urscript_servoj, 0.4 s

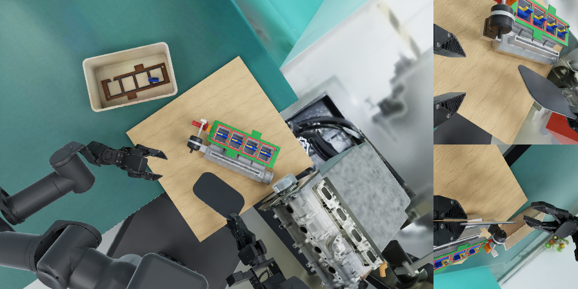R joints 4 -80 59 -125 18 -11 -16, 233 -92 169, 44 82 -36, 72 -8 69, 4. L joints 39 51 9 -135 4 27 -54, 254 191 136, 17 -65 -74, -97 -26 0, 55. Camera 356 33 1532, 4 3 -100, 50 -87 0
servoj([0.0700, -1.3972, 1.0265, -2.1866, 0.3158, -0.1965, -0.2832]) # right
rq_move(245) # right
servoj([0.6793, 0.8978, 0.1581, -2.3534, 0.0633, 0.4629, -0.9412]) # left
rq_move(125) # left

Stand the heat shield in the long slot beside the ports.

servoj([-0.1408, -1.3591, 0.9090, -2.0582, -0.1413, -0.4009, 0.2459]) # right
rq_move(255) # right
rq_move(127) # left
